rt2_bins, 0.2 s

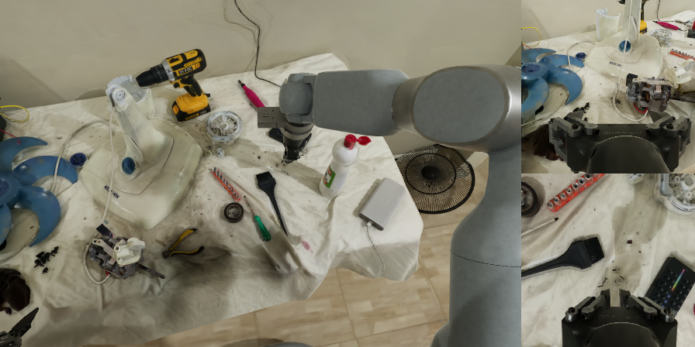R 582 -140 53, 16 0 -99, 97 -21 15, 14. L 299 475 165, 75 -28 -60, -36 -93 -1, 102. Camera 95 33 846, 50 -10 -86, -19 -98 0

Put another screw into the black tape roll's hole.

0 135 116 127 123 128 130 219 128 128 128 128 128 128 0
